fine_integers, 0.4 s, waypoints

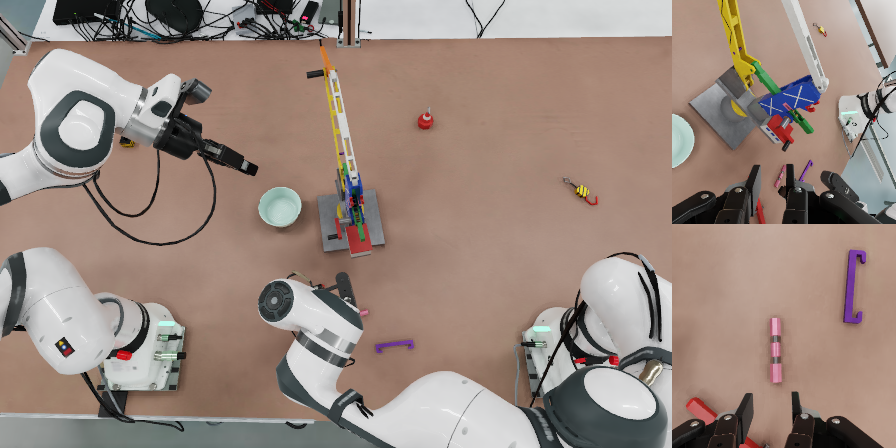R 34 43 68, 7 -25 -97, -96 -27 0, 36. L 274 206 372, -8 -73 -68, -49 -57 66, 24. Camera -124 9 1060, 38 3 -93, 2 -100 -3
3439,4289,6759,23699,-17898,3126,3647,27356,20607,37193,22392,-6308,1603,2446

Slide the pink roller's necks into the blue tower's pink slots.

3912,3094,3822,23724,-17901,3166,3674,27369,20623,37211,22385,-6311,1604,2466
